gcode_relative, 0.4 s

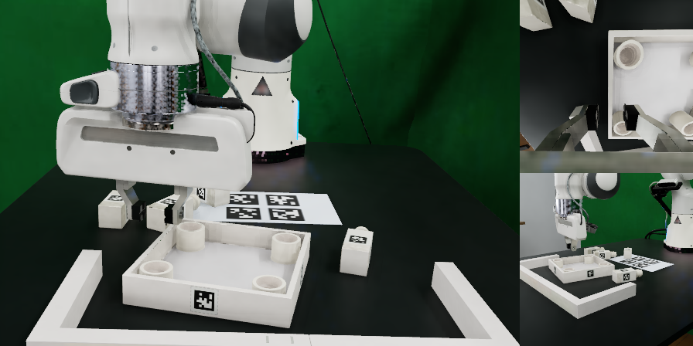R 493 -155 69, -1 1 -100, 27 96 1, 26. Camera 1087 -109 289, -95 10 -28, 9 99 5

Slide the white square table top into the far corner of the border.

G91 G1 X-0.8 Y0.8 Z-27.9 A0.0 B0.0 C0.0 S25.7
